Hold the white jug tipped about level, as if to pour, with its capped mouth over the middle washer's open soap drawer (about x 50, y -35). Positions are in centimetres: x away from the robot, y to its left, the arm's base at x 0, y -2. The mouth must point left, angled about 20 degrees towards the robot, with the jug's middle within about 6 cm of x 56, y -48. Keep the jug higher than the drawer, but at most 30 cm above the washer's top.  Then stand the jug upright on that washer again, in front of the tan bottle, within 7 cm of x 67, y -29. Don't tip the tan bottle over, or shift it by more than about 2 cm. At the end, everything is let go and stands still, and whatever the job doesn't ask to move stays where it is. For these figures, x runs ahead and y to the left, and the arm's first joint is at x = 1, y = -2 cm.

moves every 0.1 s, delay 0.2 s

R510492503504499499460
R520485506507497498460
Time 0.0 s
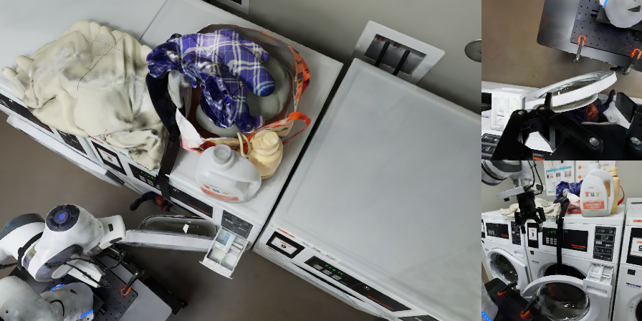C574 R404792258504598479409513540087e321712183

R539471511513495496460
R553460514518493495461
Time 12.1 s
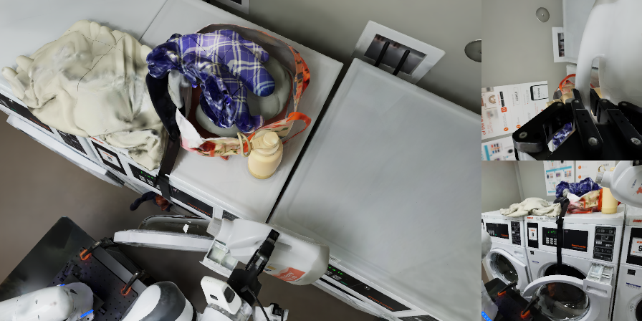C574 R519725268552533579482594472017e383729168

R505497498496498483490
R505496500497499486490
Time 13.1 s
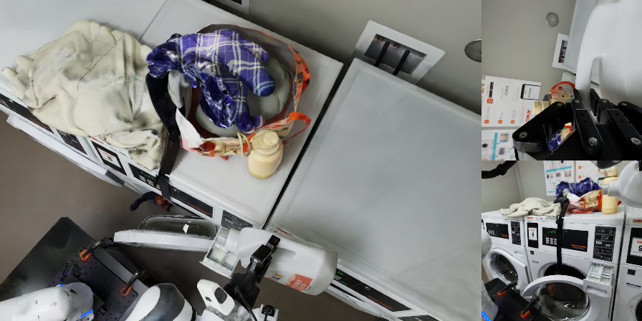C574 R520728265557530577502593463017e384732164

R505492505502500496490
R504493506502500496490
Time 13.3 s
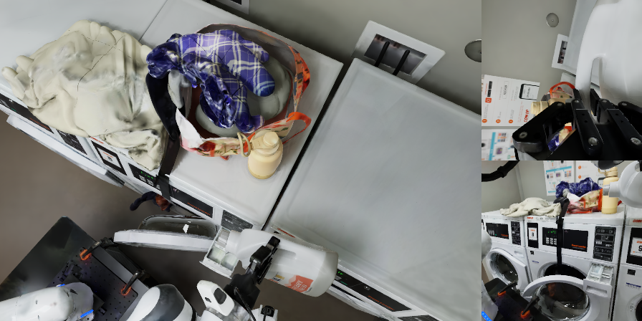C574 R521729265557529576503592462017e384733163

R504494506501499497490
R503497504
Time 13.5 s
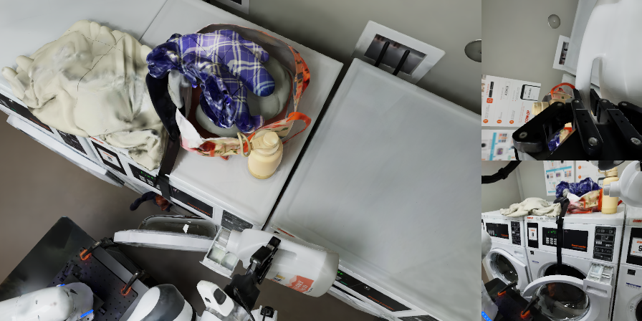C574 R521728265558528577504593463017e384734163

R503499500
R504499498
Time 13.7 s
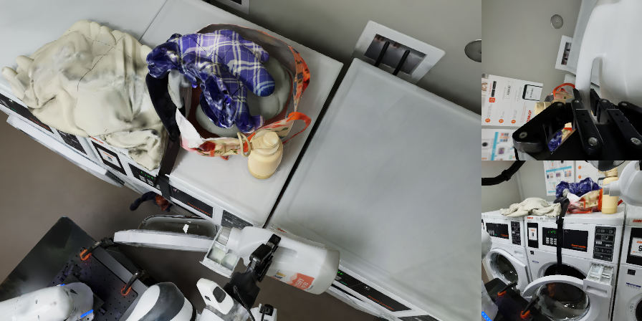C574 R521727267558527577505593464017e385734163

R504499497
R503498498
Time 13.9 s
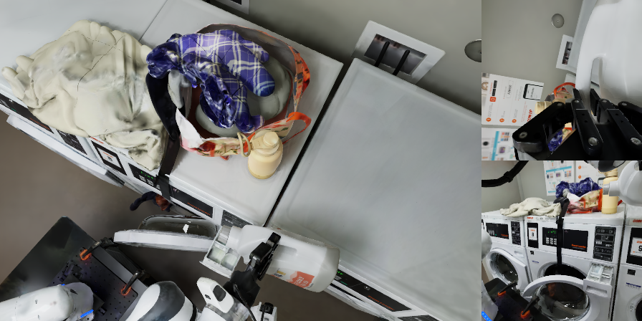C574 R521727267558526577506593464017e386735163

hold
hold
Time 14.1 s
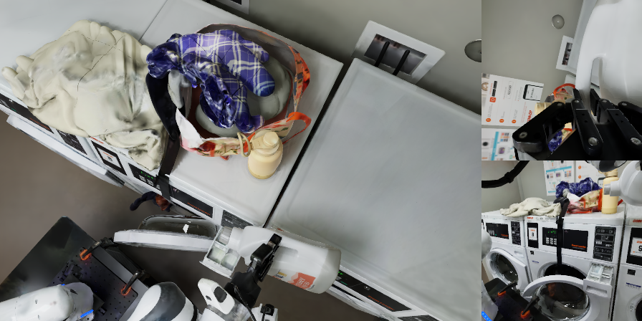C574 R522727266558526577506593464017e386735163

hold
hold
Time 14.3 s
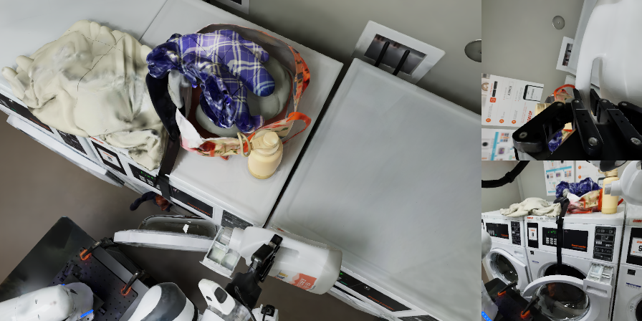C574 R522726266558526577507593464017e386735163

hold
hold
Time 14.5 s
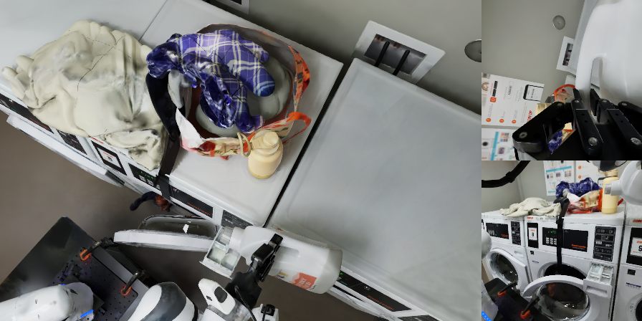C574 R522726266558526577507593464017e386735163

hold
R498498501501502504490
R497495503504503508490
R495490506507506514490
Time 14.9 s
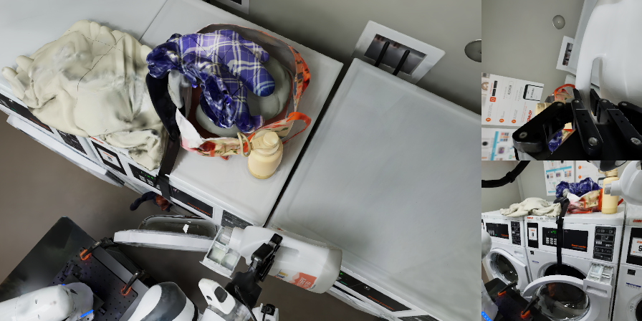C574 R522727266558526577507593464017e386735164

R494485509510509519490
R492483512511511521490
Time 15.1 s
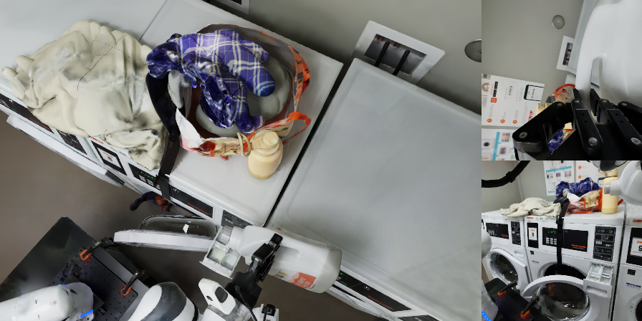C574 R522726267558526577503594467017e386734164

R491484513511512523490
R492488512512514523490
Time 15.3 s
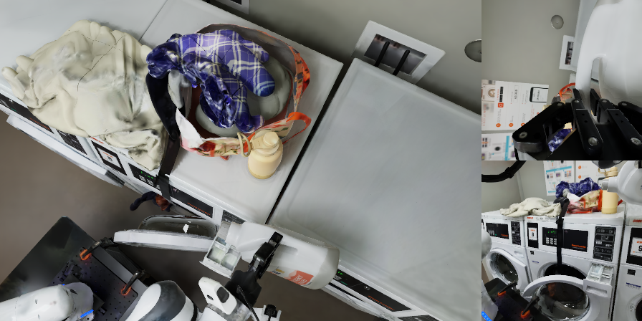C574 R521724268558526578496596471017e386733165

R493491510512515523490
R494495508513516523490
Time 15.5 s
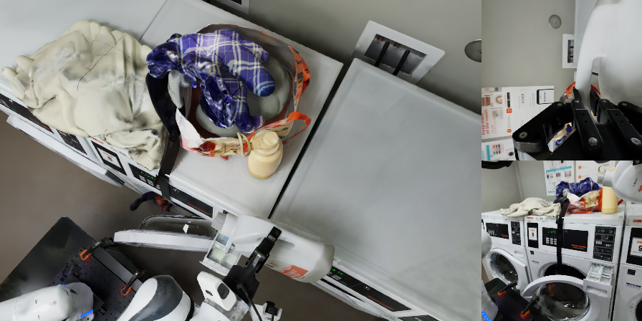C574 R519720272558527577482596479017e384728169

R494498508513516522490
R494502508514517522490
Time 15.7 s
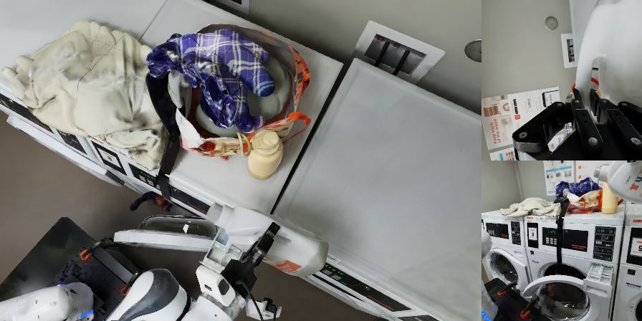C574 R519718274559528576472595487017e382724172

R493506508514517522490
R493511507515517522490
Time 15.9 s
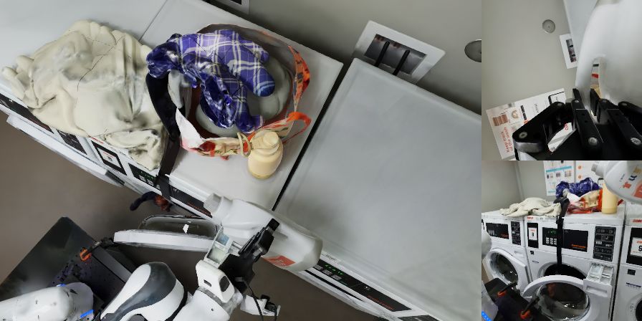C574 R518716276560528575462593495017e380721175

R493514506515517522490
R494517505516518521490
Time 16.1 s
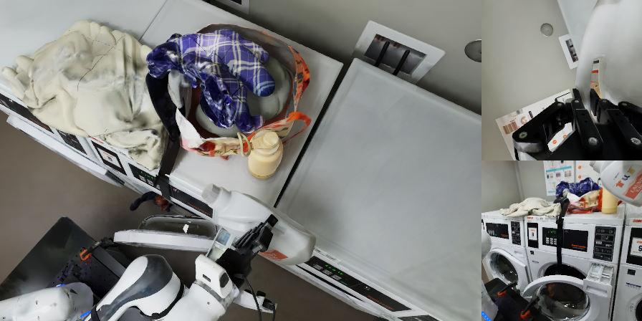C574 R516716279562529573454589504017e378718178

R494518504516518521490
R494521503516518521490
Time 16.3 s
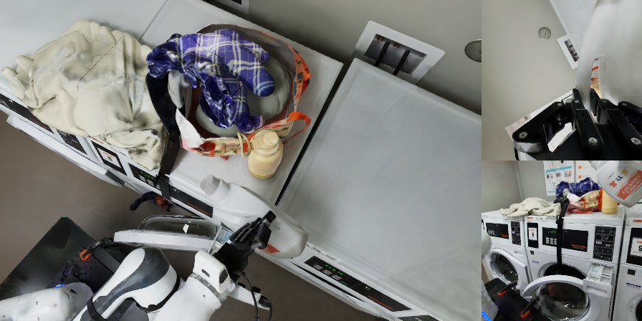C574 R515716281563529572446583514017e376715181

R494523502516518521490
R494526501517519521490
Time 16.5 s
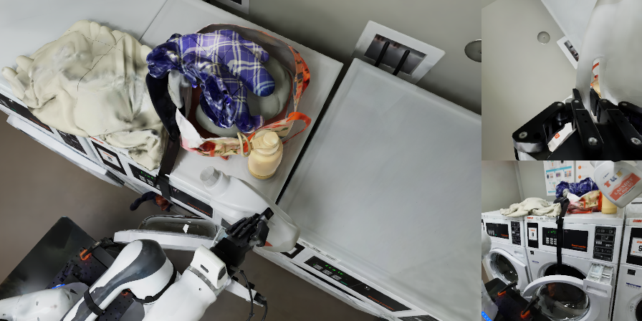C574 R514717283565529570440577523017e374713184

R495528500517519520490
R495532499518520520490
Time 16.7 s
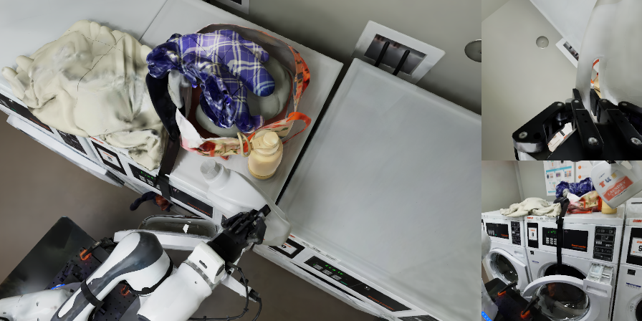C574 R513718285566529569437571530017e373711186

R496534497518520520490
R496537495518519520490
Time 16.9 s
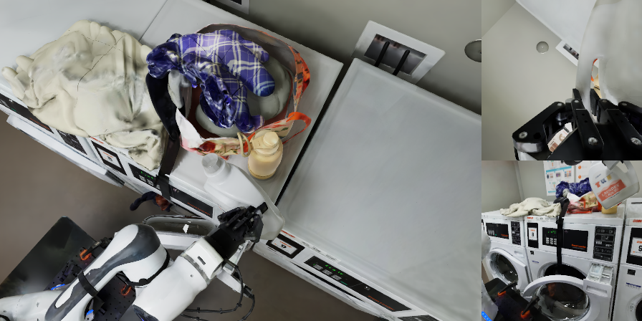C574 R511721288569530566433561542017e371709190

R496538494518519519490
R496541494518519518490
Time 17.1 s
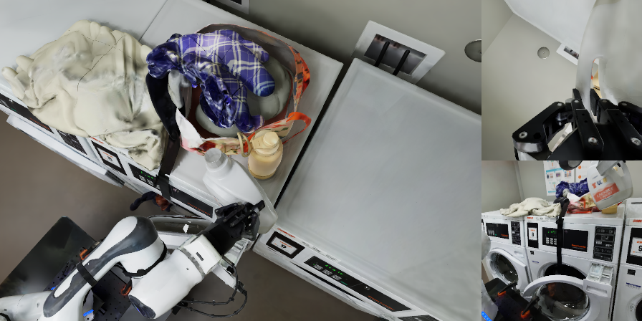C574 R510724290571530564431551552017e369707193

R497541494517517516490
R497540493515516514490
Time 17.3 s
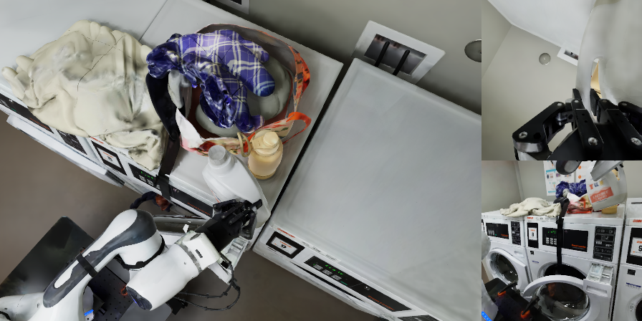C574 R509727291572531562431544558017e369707195

R499530491511512511490
R501527490509510509490
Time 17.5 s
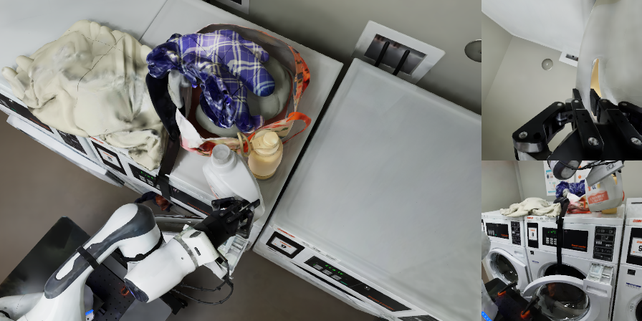C574 R508733292574531559433534566017e369706198

R504524488508509507490
R505523487508509506490
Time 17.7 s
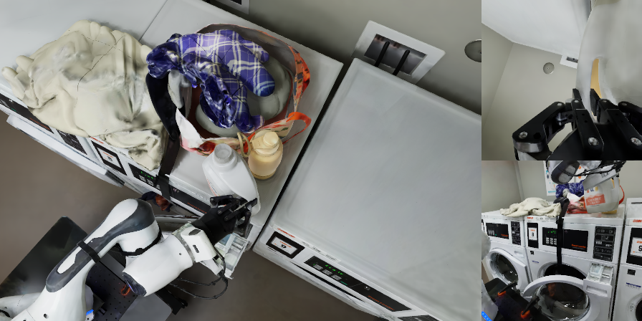C574 R507736294575532558433530569017e369706199

R504523487507508506490
R503521488507507506490
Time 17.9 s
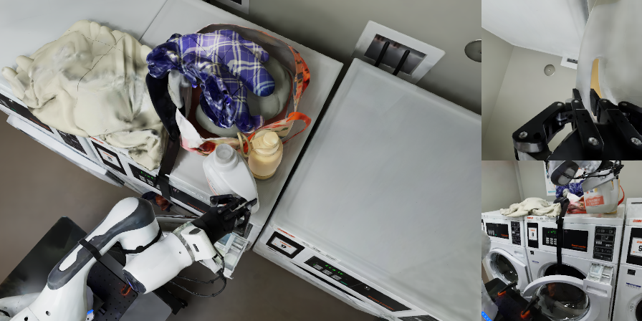C574 R507738294575532557435528570017e370706200

R503520487506506505490
R504519487506506504490
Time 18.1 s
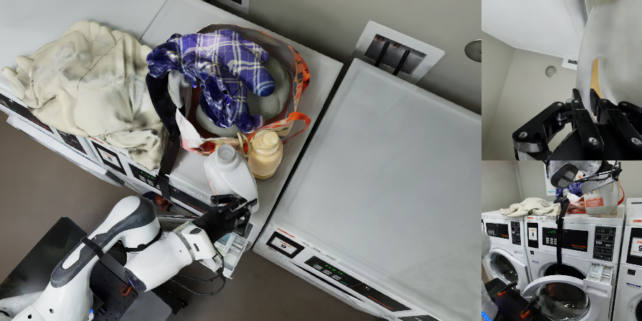C574 R507740294576532557435526571017e371706200

R504519487505505504490
R503516487505505504490
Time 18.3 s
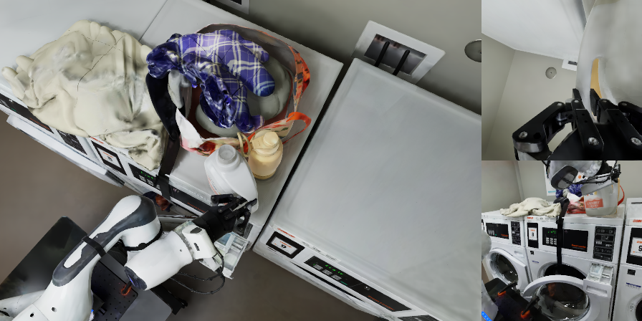C574 R508741294576532556436526572017e371706201

R502513487505504504490
R502513487505504504490
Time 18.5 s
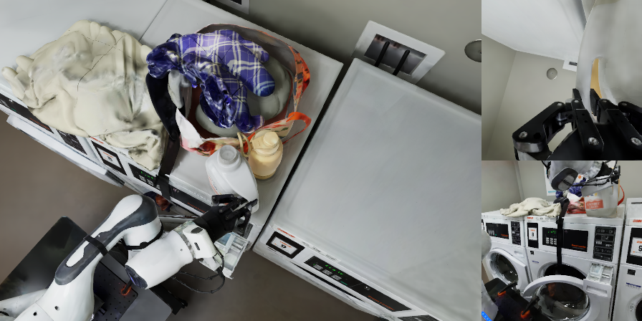C574 R508742294576532556436525573017e372706201

R502513487504504504490
R502513487504504504490
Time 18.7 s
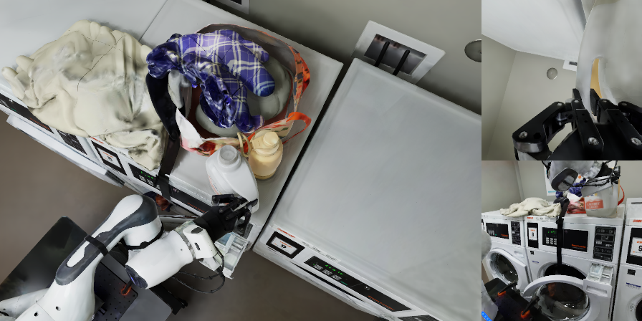C574 R508742294576532556436525573017e372706200

R502512487504504504490
R501511488503503503490
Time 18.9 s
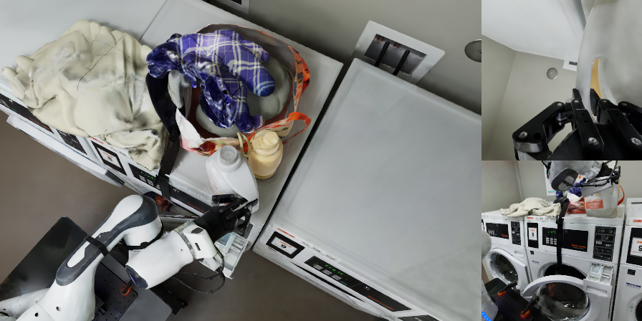C574 R508742294576532556436524573017e373707200

R500509491502502502490
R500507494
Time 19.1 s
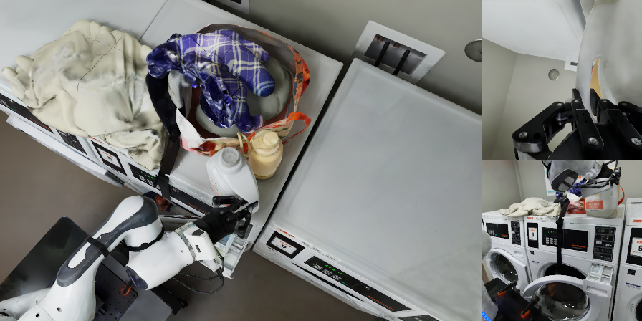C574 R509743292577532555437521575017e373707199

R500505497
R500504499
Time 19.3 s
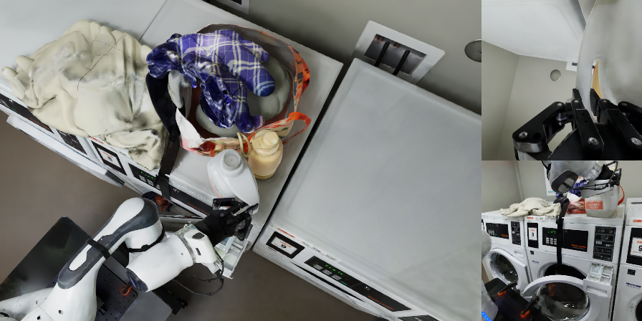C574 R509744291577532555438520576017e373707199

R500504500
R500504500
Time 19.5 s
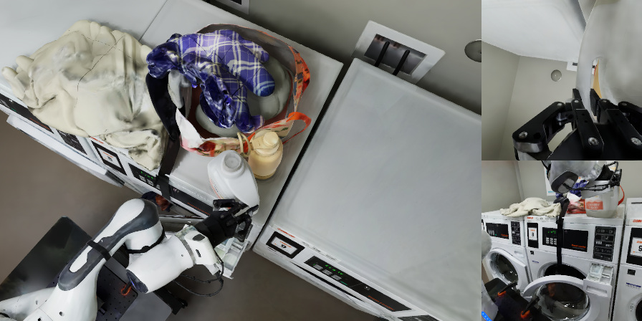C574 R509744291577532555438519576017e373707198

R500504500
R499504500
R499504500
R499504500
R499504500
R499504500
R500504500
R500504500498500500514
R500504500498500500512
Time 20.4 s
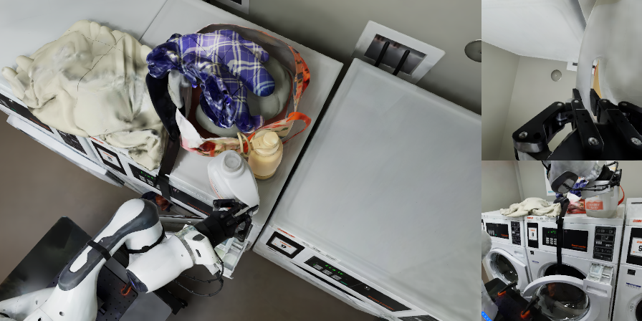C574 R509744291577532555438519576017e373707198

R500504500499500500512
R500500500500500500505
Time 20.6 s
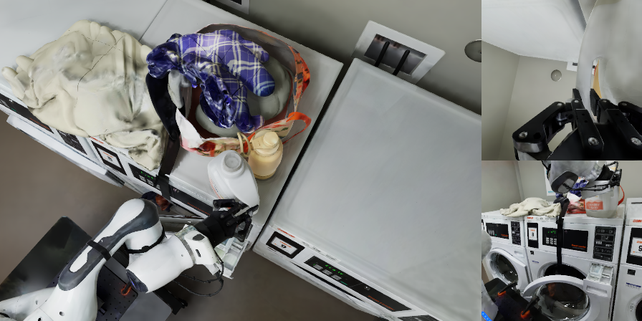C574 R508745291577532555438520576024e373707198

R500495502
R500493503
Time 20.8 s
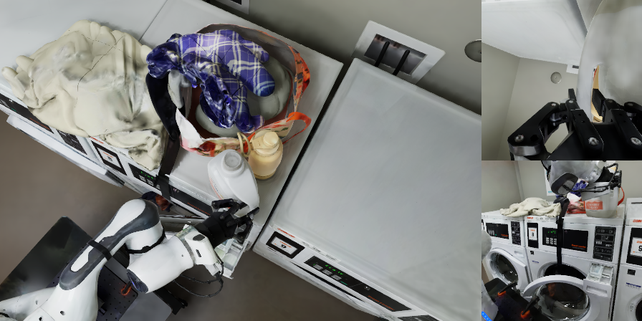C574 R508746290577533554438520576029e373707198

R500493503
R500493502
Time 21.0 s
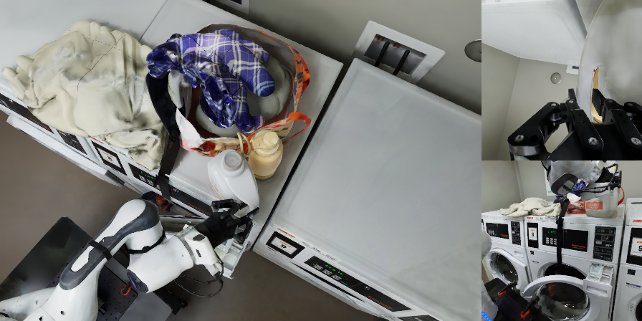C574 R508747290577533554438520576029e373707198

R501493502
R501494502
R500495501
R496496498
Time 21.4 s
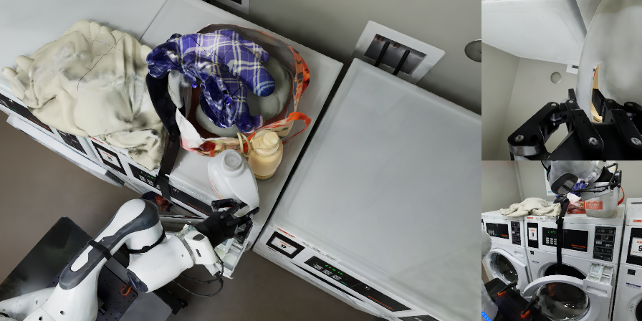C574 R508746291577533555438520576029e373707198

R492496495
R485494489
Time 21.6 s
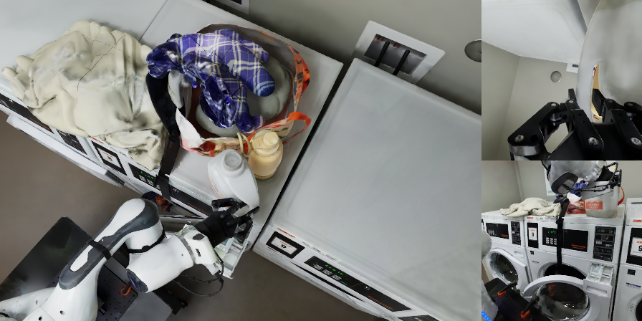C574 R508745291577532555438521576029e373707198

R478495483
R473497478
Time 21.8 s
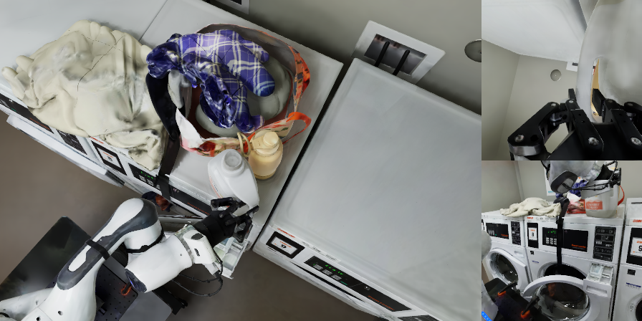C574 R508743291577531555438521576029e372707198

R472498476
R473499477
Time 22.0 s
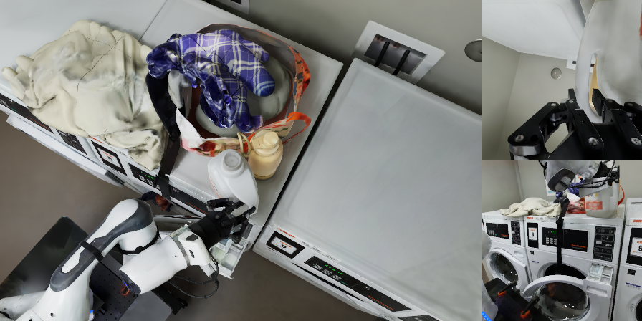C574 R504741289578531554438522576029e368706197

R477501481
R480503484
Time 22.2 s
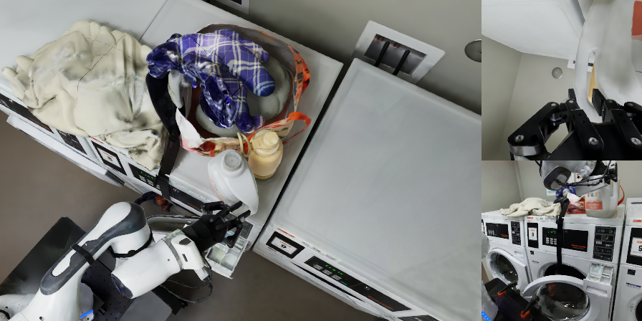C574 R502739287578531554439522576029e364705196

R482505486
R483506487
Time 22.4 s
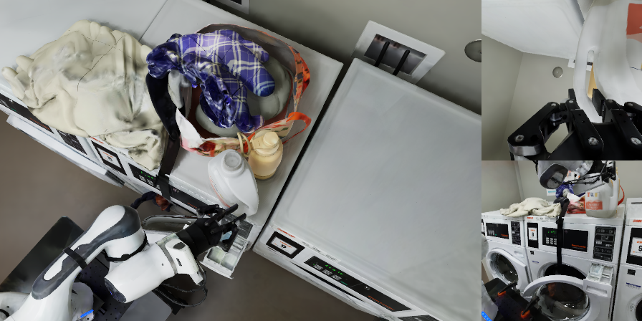C574 R499738285578530554439521576029e360705194

R484506487
R485506488
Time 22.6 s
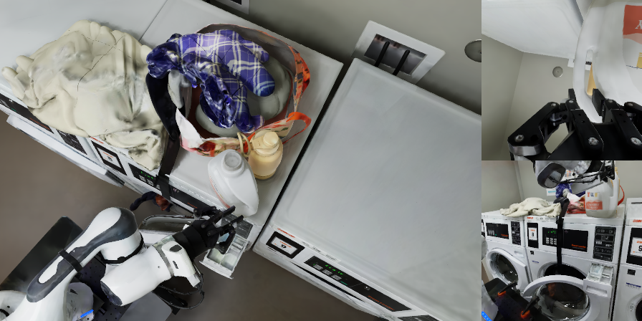C574 R497737283578530554439521576029e358705193

R486506488
R486506489
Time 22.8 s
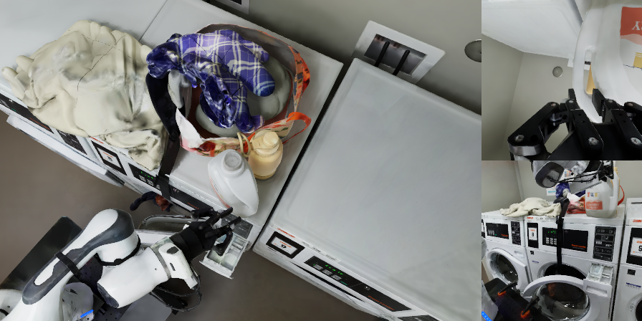C574 R496737283578531554439521576029e357705192

R488507490
R490508491
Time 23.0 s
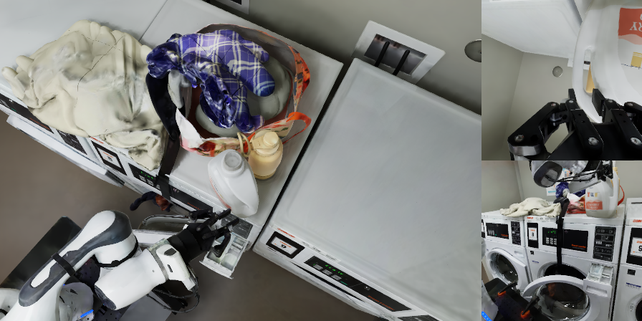C574 R494736282578530554439521576029e355705192

R492508493
R493509493
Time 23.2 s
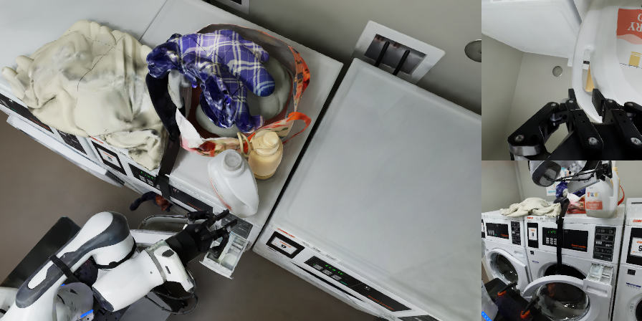C574 R494736281578530554439521576029e354705191

R494509494
R494509494
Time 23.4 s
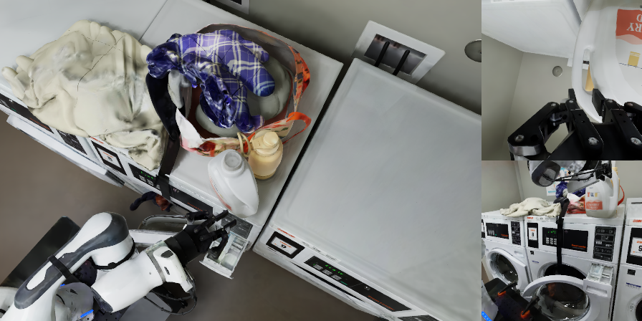C574 R493736281578530554439521576029e354705191

R495507495
R496504496
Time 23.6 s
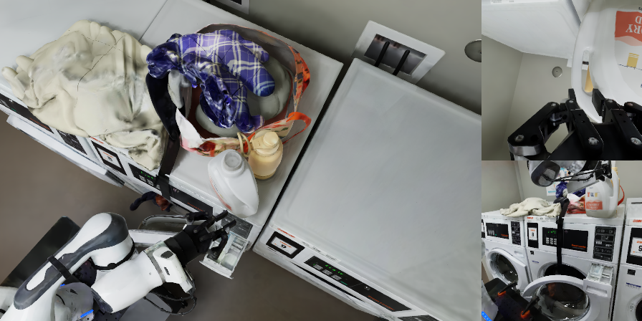C574 R493737280578531554438521576029e353705191

R498502498
hold
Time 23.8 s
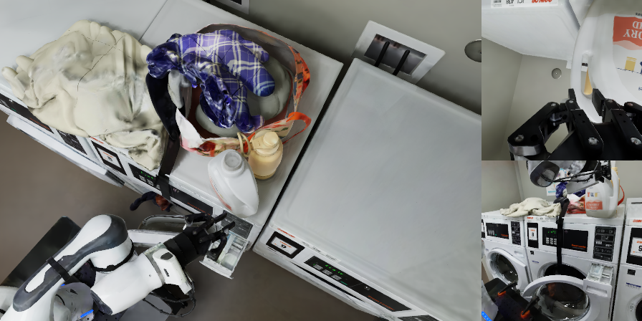C574 R492738280577532555438520576029e353705190

hold
hold
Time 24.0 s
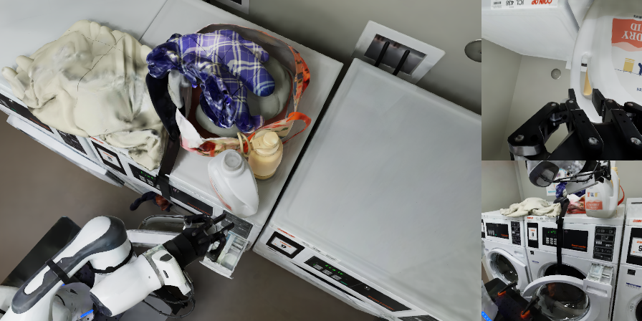C574 R492738279577532555438520576029e352705189

hold
hold
